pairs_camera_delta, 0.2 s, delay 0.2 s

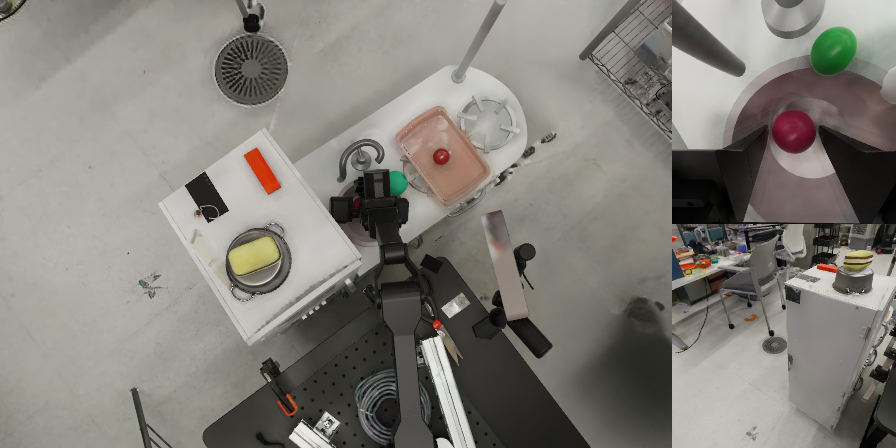R 65 -41 1545, -17 -15 97, 98 1 18, 58. Camera 1146, 0 -15 -99

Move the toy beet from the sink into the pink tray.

position x=-1 y=-1 z=+6 rotation rx=+0.0 ry=+0.0 rz=+0.2 grip=-5
